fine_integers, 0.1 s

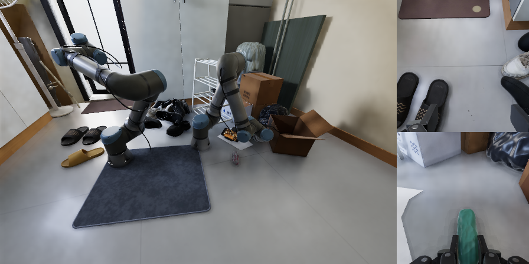R -54 -731 19, 71 -39 -59, -47 -88 2, 25. L 375 345 425, 49 3 -87, 0 -100 -3, 88. Camera -847 3 700, 80 -25 -54, -30 -95 0
-5447,-73050,1887,25348,-6213,12824,2523,37458,34512,42523,-30121,106,-7832,8757

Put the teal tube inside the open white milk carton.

-5406,-73049,1862,25315,-6215,12787,1,37459,34512,42526,-30121,106,-7833,8760
